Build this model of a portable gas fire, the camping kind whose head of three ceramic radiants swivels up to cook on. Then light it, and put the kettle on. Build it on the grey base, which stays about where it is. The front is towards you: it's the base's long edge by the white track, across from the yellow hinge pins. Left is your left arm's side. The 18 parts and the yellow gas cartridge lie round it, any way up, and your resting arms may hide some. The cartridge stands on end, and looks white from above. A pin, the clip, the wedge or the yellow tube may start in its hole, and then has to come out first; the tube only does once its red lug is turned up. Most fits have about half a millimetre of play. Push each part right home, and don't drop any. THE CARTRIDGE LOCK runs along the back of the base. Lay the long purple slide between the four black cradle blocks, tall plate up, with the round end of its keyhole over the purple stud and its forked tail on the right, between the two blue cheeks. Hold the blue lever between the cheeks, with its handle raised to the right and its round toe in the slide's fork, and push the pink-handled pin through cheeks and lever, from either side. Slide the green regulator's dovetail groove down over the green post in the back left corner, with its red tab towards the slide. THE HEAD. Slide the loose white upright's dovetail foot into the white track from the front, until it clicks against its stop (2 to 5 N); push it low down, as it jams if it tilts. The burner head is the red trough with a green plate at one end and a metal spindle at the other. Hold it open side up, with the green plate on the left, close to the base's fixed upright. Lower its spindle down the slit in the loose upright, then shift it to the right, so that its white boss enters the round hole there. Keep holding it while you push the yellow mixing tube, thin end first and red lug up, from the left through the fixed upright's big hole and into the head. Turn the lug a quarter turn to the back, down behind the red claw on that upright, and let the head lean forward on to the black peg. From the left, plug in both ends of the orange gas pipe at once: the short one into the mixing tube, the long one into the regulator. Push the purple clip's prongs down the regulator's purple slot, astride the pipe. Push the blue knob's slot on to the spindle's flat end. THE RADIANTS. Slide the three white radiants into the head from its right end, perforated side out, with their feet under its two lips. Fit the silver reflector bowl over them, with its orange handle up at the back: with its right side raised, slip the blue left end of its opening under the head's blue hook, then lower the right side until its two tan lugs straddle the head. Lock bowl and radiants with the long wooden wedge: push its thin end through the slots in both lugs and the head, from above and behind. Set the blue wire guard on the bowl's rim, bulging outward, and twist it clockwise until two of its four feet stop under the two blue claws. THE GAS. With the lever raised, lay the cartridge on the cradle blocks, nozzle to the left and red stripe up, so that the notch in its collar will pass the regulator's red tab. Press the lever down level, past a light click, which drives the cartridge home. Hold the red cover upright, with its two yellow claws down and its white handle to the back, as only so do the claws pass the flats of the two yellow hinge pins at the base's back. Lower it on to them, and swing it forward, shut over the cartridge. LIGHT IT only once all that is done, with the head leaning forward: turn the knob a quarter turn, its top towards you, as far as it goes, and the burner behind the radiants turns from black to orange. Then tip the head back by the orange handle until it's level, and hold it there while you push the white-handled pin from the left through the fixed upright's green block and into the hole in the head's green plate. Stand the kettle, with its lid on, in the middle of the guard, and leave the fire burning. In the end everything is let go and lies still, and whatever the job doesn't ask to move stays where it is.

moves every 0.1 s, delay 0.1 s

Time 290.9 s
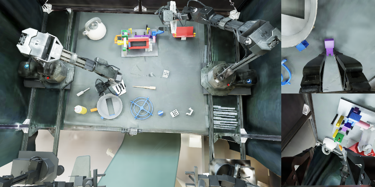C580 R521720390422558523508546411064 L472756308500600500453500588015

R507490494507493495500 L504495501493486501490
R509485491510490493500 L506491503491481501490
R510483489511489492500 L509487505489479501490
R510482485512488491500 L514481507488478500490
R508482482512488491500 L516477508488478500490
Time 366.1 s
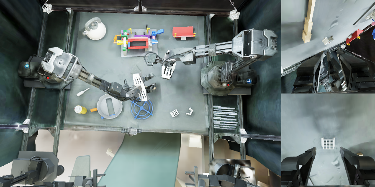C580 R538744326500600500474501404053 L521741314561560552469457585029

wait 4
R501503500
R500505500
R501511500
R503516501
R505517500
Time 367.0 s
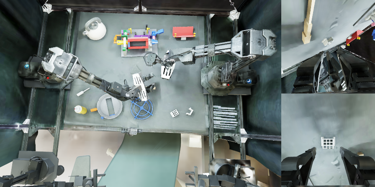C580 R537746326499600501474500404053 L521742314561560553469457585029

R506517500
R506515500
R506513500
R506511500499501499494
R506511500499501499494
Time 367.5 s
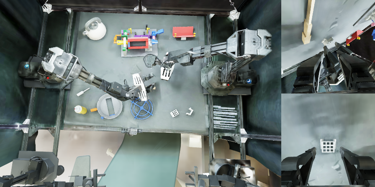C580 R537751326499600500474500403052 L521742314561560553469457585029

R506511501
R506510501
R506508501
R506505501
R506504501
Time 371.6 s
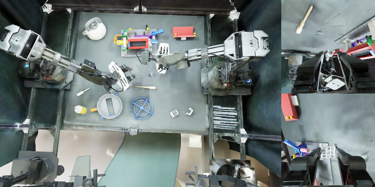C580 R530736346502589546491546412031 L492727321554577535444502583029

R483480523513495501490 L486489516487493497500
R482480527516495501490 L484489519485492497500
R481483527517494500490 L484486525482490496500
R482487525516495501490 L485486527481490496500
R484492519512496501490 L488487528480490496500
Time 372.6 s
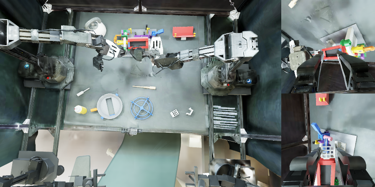C580 R521730360498571570504570429031 L480717345554584510426541554029

R494493501501501503490 L507490531480488494500
R494493501501501503490 L509491532480488494500
R494494501 L512494531480489495500
R494494501 L514495531480489495500
R496495500 L516498530480489495500
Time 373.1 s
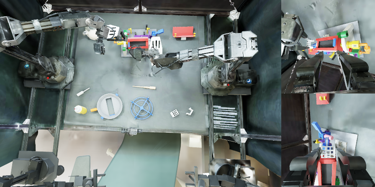C580 R520730361498571571503571429031 L481715360558582495422557527029

R497497500 L517499529480488495500
R498498500 L519501527480489494500
L520502526480489494500
L522504525481489495500
L524506523481489495500
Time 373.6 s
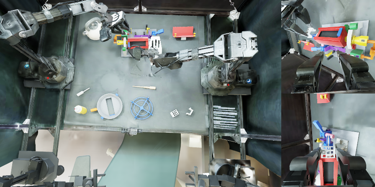C580 R520729361497570571501571430031 L486717372563576483423564497029

L525507518482490495500
L523508515483490495500
L520505511486492495500
L517504509489493496500
L515503507491494496500
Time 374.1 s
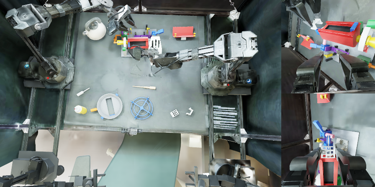C580 R520729361497570571501571430031 L493722378569568475427563473029

L514502506492495497500
L513501506493495497500
L512499505494496497500
L512500505494496497500
L512500505494496497500
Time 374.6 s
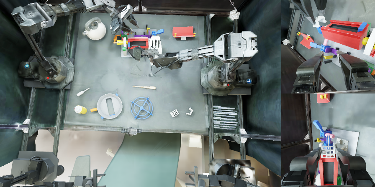C580 R520729361497570571501571430031 L496724379571565472430562464029

L510499504496497498500
L508497503497498498500
L507496503498498498500
L506495502
L506495502
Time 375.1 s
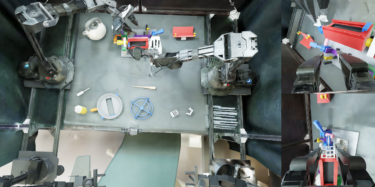C580 R520729361497570571501571430031 L498726380572563471431561460029

L506495502
L504497502
L503498501
L502498500
hold
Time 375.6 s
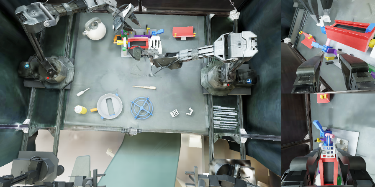C580 R520729361497570571501571430031 L499725380573562471432561458029

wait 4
R499500500
R498501500
R497500500
R495501499
R494501499
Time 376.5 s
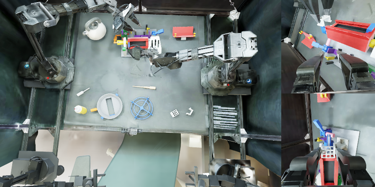C580 R519728361497570571501571430031 L499725380573562472433561458029

R494502499
R494502499
R496502499
R497502499
R498501499
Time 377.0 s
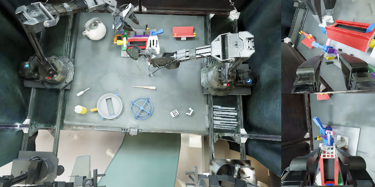C580 R517729361497570571500571430031 L499725380573562472433561458029

R499501499
R500502499
R500502499
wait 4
R499500499
R498500499
R496500499
R496500499
R496500499
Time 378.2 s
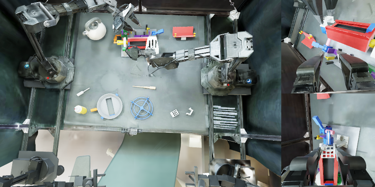C580 R516729361497570571501571430031 L499725380573562472433561458029

R496500499
R495500499
R493500498500499499490
R493500499
R492499499
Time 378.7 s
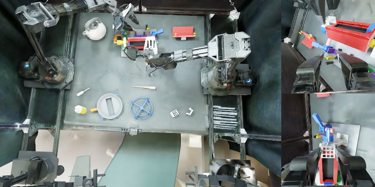C580 R514729361498570571502571430031 L499725380573562472433561458029

R491499499
R493500499
R493500498
R492500499
R493500499
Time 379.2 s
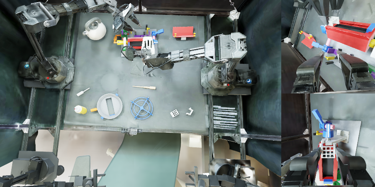C580 R511729361498570571503571430031 L499725380573562472433561458029

R493499499
R493499499
R493499499
R492500499
R492500499
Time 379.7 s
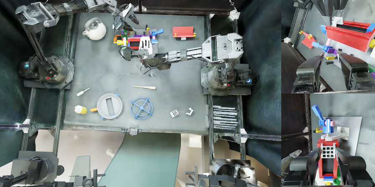C580 R508729360498570571503571430031 L499725380573562472433561458029

R494500499
R495500499
R495499499
R496499499
R498499499
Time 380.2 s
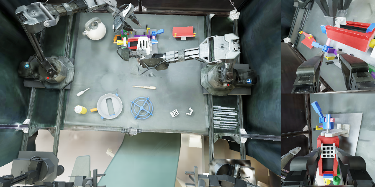C580 R505729360498570571503571430031 L499725380573562472433561458029

hold
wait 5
R500500500500499500515
R499500500500499500515
R500500500500500500513
hold
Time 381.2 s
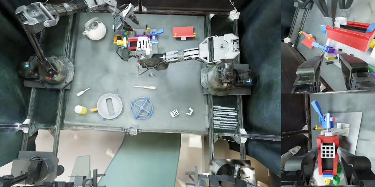C580 R505729360498570571503571430044 L499725380573562472433561458029

hold
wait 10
R500497498
R500495495
R501491490499501501500
R500486485
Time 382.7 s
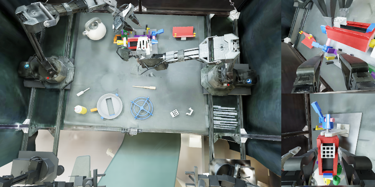C580 R505729360499570571503571430045 L499725380573562472433561458029

R502485480496504503500
R504485477494508505500
R508491473491512507509 L499497499500501500500
R512496469489514507509 L499494497499502501500
R516501464489514507506 L500488491498503502500
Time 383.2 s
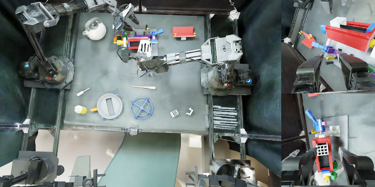C580 R507727352503575567493567426048 L499725380573562472433561458029

R518502461490513506500 L502484486497504502500
R516502467493509505500 L503483487498504501500
R518504467493507503500 L506484480498504501500
R520505466493508503500 L508487474497504501500
R521505466493508503500 L510487471497505501500
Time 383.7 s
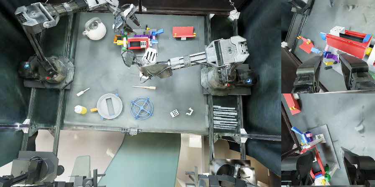C580 R514729337508584554471554421054 L500721374569563465428555458029

R521506465494507503500 L512491468498505501500
R522507464494507503500 L514493467498504501500
R522507465494506502500 L514496468498503500500
R522507464493506502500 L516498467498503500500
R522507463493507502500 L516502466498503501500
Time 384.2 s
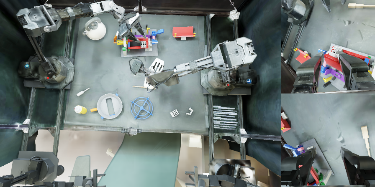C580 R521732322510589545457545421054 L505720360565563458424552460029

R520507467494506502500 L515503468498503501500
R521507466495506502500 L517507467497503501500
R522508465494507503500 L518509466497502501500
R521507468494506502500 L516509469497502501500
R521507467494506502500 L517510467498502501500
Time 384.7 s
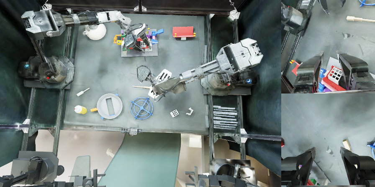C580 R528735308510592537447537424054 L511721347563562453422549461029

R523508466494507502500 L518512467497503502500
R522508466494506502500 L517512468497502502500
R522508465494506502500 L517512466497503502500
R523509464494507503500 L519511466498503501500
R522508467494507503500 L518511468498502501500
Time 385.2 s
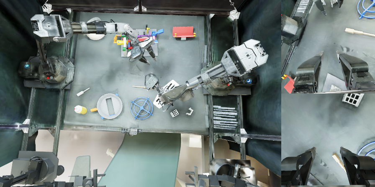C580 R536738292509596527435526429054 L519727331559562448419545463029

R523508466493508503500 L518512468497502501500
R523509466492509503500 L518513467497503501500
R521508471493508502500 L516512470498503501500
R519507473492508503500 L516512470498502501500
R519507475492509503500 L518513468497502501500
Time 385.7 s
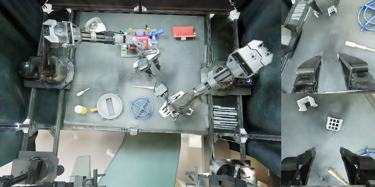C580 R543742277506599515423515437054 L526732317555562444417542464029

R516507478493509503500 L516512471497503501500
R514506483493507502500 L515513472497503501500
R511504488494506502500 L515513475497503502500
R510504492495506502500 L514512477497503501500
R509504494497504501500 L510508483498502501500
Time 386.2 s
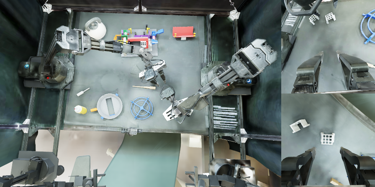C580 R547743269502600504415504448054 L532739304551560439414538466029

R507503497498502501500 L508506486498502501500
R507503499 L506505488498502501500
R506502500499501500500 L506506490498503500500
R506502499 L505505491
R506503499499500499500 L504503491499502500500
